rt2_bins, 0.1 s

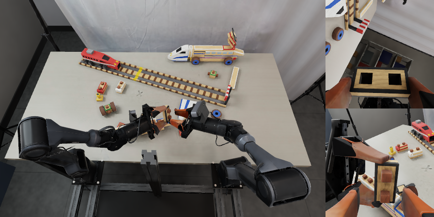R 172 -74 211, 36 90 -25, 87 -42 -27, 51. L 184 -29 202, 55 -82 -14, 38 10 92, 63. Camera -192 -49 903, 50 3 -86, 3 -100 -2

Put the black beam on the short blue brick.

0 129 131 127 128 128 128 125 128 128 128 128 128 128 129
